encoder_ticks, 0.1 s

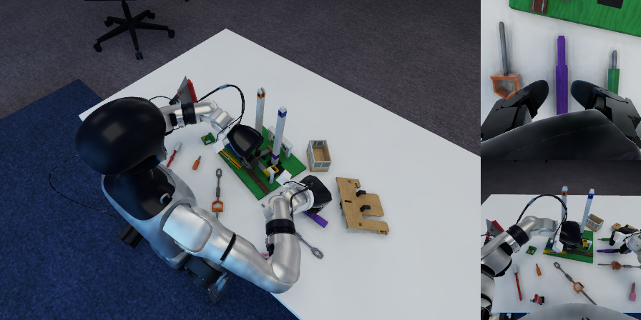R joints -27 -67 40 -24 -8 55 13, 305 -214 39, 0 23 -97, 100 -1 0, 26, tips -13 67 129, -13 101 126, -49 43 59. L joints -61 27 -51 26 47 -50 -6, 301 -12 50, 13 -3 -99, -20 -98 0, 18, tips 6 69 125, 7 95 132, 46 40 57. Camera -106 -358 794, 43 39 -81, 67 -74 0
1744,1284,2498,1776,1957,2676,2192,26,-13,67,129,-13,101,126,-49,43,59,1359,2359,1464,2339,2582,1475,1981,18,6,69,125,7,95,132,46,40,57

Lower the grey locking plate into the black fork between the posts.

1744,1284,2498,1776,1957,2676,2192,31,-13,68,129,-13,100,126,-49,43,59,1345,2346,1458,2378,2596,1462,2002,0,6,69,125,8,95,132,46,40,57
